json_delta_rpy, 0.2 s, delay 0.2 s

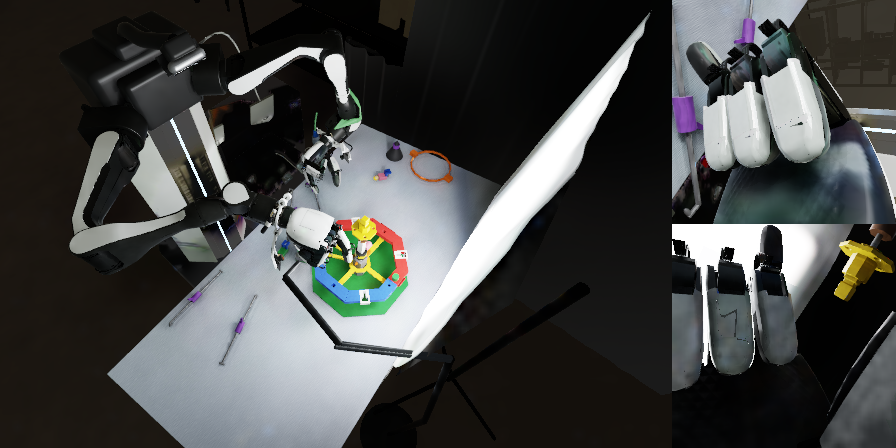R 510 -12 268, 16 49 -86, -90 -29 -34, 91, tips 35 126 70, 36 9 77, 23 74 8, 39 72 -5, 53 72 -17. L 249 267 49, 36 -18 -92, -41 -91 2, 56, tips 28 -113 74, 30 -32 77, 20 -74 9, 32 -73 -5, 47 -73 -20. Camera 792 -290 1024, -36 40 -84, 74 67 0

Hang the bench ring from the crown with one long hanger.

{"right": {"grip": 1.00}, "left": {"position": {"x": -7.5, "y": 0.5, "z": -1.5}, "rotation": {"roll": 0.2, "pitch": -1.3, "yaw": -1.2}, "grip": 0.65}}
